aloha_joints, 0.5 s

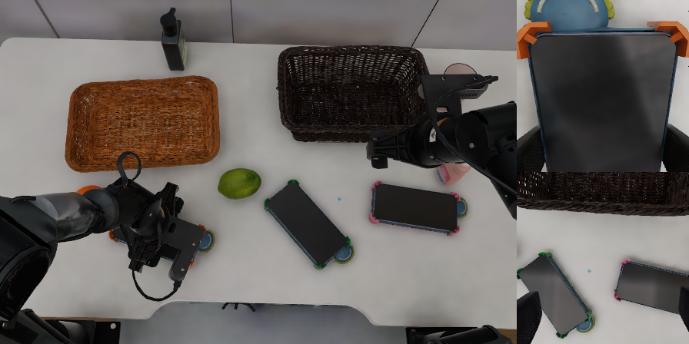R joints 14 77 -62 0 58 10, 296 -227 237, 31 13 -94, 12 -99 -9, 99. L joints -32 103 -35 -1 26 77, 200 176 25, 2 -1 -100, -94 33 -2, 79. Camera 3 1 907, 35 0 -94, 2 -100 1
[-0.562, 1.800, -0.604, -0.018, 0.446, 1.352, 0.80, 0.243, 1.339, -1.078, 0.002, 1.019, 0.170, 0.99]

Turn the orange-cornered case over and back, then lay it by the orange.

[-0.548, 1.822, -0.580, -0.020, 0.446, 1.367, 0.38, 0.243, 1.339, -1.078, 0.002, 1.019, 0.170, 1.00]
